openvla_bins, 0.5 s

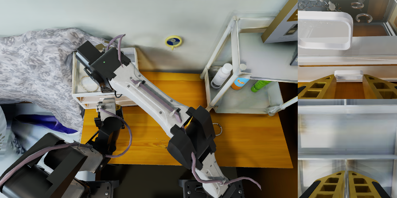R -104 -53 686, -1 4 100, 100 -8 1, 3. L -148 34 776, -7 -67 74, 100 -7 3, 32. Camera 776, 0 -35 -94

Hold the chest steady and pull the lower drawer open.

128 128 127 129 128 128 0 128 147 120 116 129 126 72
